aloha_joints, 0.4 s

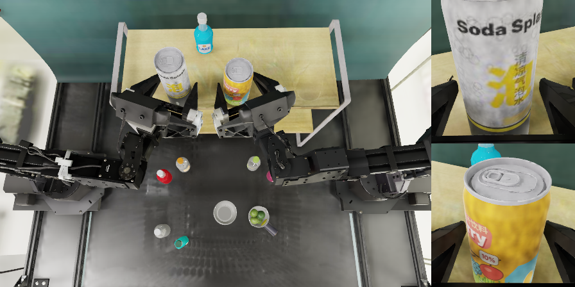R joints 5 0 5 98 -75 -88, 154 -40 396, 93 34 -15, 35 -94 2, 67. L joints -8 -7 10 -97 -79 89, 147 80 416, 94 -32 -14, -32 -95 -1, 67. Camera -117 -4 894, 27 2 -96, 0 -100 -2
[-0.144, -0.118, 0.174, -1.698, -1.382, 1.546, 0.99, 0.093, -0.002, 0.093, 1.705, -1.302, -1.535, 0.98]

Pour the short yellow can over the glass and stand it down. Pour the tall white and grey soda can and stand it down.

[-0.144, -0.117, 0.175, -1.698, -1.382, 1.545, 0.94, 0.093, -0.002, 0.093, 1.705, -1.302, -1.531, 0.94]
